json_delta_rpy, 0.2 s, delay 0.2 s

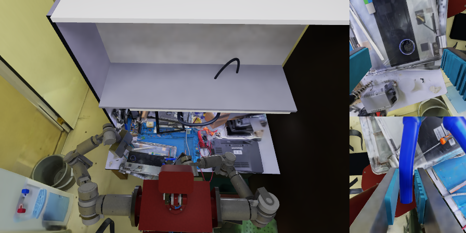R 236 39 139, 7 28 -96, 83 -55 -10, 16. L 335 305 160, -6 -16 -98, -93 37 0, 73. Camera -91 -9 1328, 51 3 -86, 3 -100 -1

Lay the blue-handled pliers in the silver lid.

{"right": {"position": {"x": 0.8, "y": 11.7, "z": -10.8}, "rotation": {"roll": 1.0, "pitch": -0.4, "yaw": 2.6}, "grip": 0.00}, "left": {"grip": 1.00}}
